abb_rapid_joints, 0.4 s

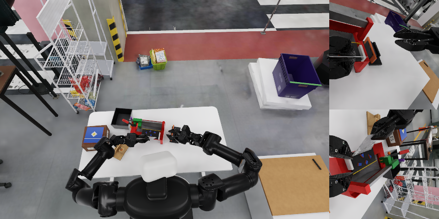R joints -59 -70 78 -121 -65 14 7, 466 -80 206, 47 75 -47, 85 -53 0, 27. L joints -20 52 -32 -106 1 -8 -50, 447 77 170, 22 -82 -53, -81 15 -57, 2. Camera -113 -26 1424, 55 -2 -84, -4 -100 0
T_ROB_R: MoveAbsJ [-58.6,-70.1,77.8,-120.5,-65.1,13.8,7.3], vmax, fine, tool0;
T_ROB_R: g_MoveTo 27.2;
T_ROB_L: MoveAbsJ [-20.2,51.7,-31.9,-105.6,0.7,-8.4,-50.3], vmax, fine, tool0;
T_ROB_L: g_MoveTo 2.3;

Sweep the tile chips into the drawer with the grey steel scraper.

T_ROB_R: g_MoveTo 27.9;
T_ROB_L: MoveAbsJ [-28.0,45.1,-34.5,-95.5,-0.7,-10.6,-54.0], vmax, fine, tool0;
T_ROB_L: g_MoveTo 0.0;
